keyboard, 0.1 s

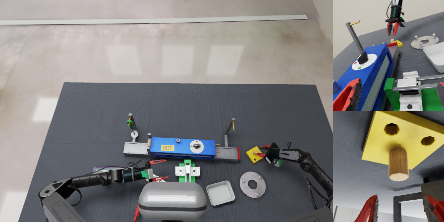R 485 1183 387, -44 82 37, -63 1 -77, 42. L -38 1071 263, 98 9 18, 14 34 -93, 67. Camera 1261, -2 88 48, 100 2 0

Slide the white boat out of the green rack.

L> d8 f13 w4 k2 j4
